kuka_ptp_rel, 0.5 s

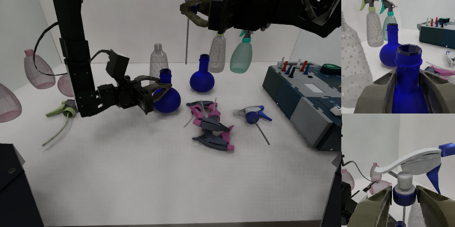R joints 34 -4 68 -20 -68 5, 280 -47 272, 63 78 2, 78 -63 3, 32. L joints -29 50 46 25 -95 1, 323 12 80, 56 -83 -5, -83 -56 0, 28. Camera -116 -8 310, 80 1 -60, 1 -100 -1

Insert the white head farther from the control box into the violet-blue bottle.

R: PTP_REL {A1 0.10, A2 0.00, A3 0.01, A4 0.00, A5 0.10, A6 -0.21}
R: GRIP(0.0)
L: GRIP(0.0)
